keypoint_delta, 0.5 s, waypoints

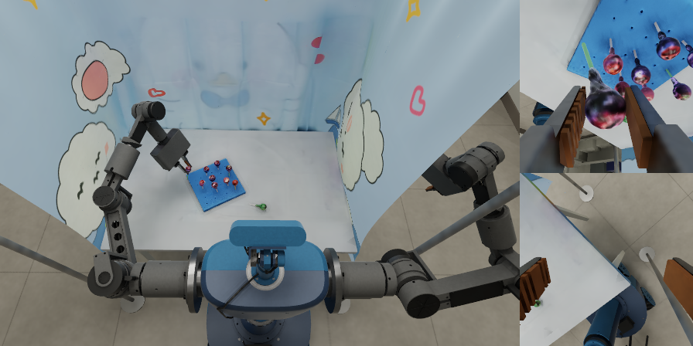R 520 847 475, -1 95 30, 71 22 -67, 68. L -271 1061 641, 39 90 -20, 48 -1 87, 22. Camera 1229, 2 86 50, 100 -2 0

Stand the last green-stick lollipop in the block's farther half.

L480560510530480525543493547
